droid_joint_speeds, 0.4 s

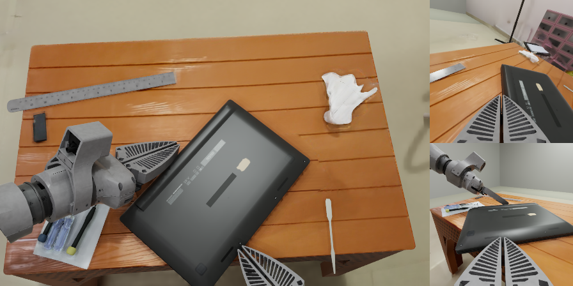R joints -80 -9 -24 -122 -8 -22 10, 447 69 21, 77 53 -37, 57 -82 0, 2. L joints 27 39 17 -71 -25 32 -55, 638 185 30, 46 -71 -54, -70 -66 27, 2. Camera 397 142 675, 36 -5 -93, -7 -100 3

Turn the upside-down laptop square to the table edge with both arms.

[-0.02, -0.02, 0.01, -0.11, -0.01, -0.09, 0.03, 0.97, 0.01, 0.03, -0.04, -0.10, -0.02, 0.10, 0.05, 0.97]
